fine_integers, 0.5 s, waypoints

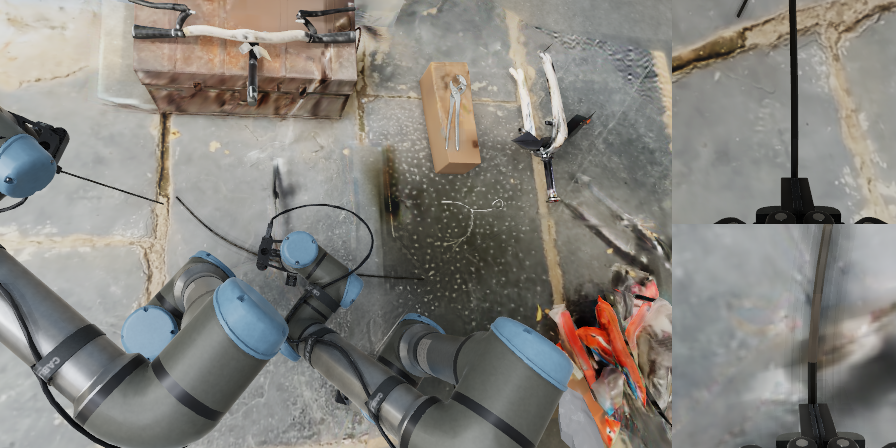R 252 19 38, 1 0 -100, 99 11 1, 3. L 264 541 315, 0 0 -100, -100 0 0, 2. Camera 131 43 1131, 24 -9 -97, 28 -95 16
25182,1927,3806,20933,23361,76,340,26367,54072,31547,-22198,22190,5,249

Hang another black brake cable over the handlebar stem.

26551,1888,5046,20938,23367,121,12,26377,54074,31540,-22214,22180,-3,12
